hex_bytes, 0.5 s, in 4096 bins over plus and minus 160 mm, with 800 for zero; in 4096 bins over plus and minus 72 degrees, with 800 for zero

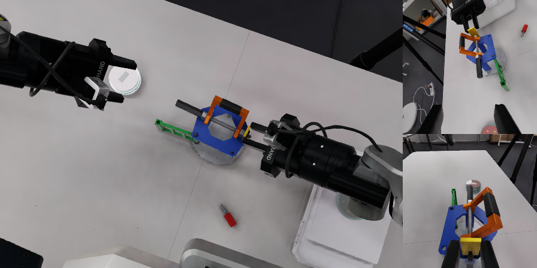R 103 922 142, -82 41 40, 44 -1 90, 23. L -146 845 233, 83 55 -6, -39 50 -78, 58. Camera 1067, 0 99 16, 100 0 0

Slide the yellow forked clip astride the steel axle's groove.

7CA7FE815800800800FFF80080080080080080055D
